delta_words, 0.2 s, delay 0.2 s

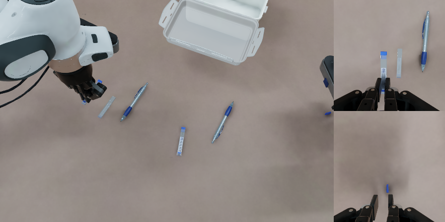R 448 763 369, 0 100 -1, -16 1 99, 21. L -187 728 386, 0 100 0, 87 0 -48, 10. Camera 799, 1 90 43, 100 -1 0

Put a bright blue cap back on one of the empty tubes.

R left 7 up 2 away 6 ccw 1 close 1 L right 5 down 38 away 5 cw 1 close 2
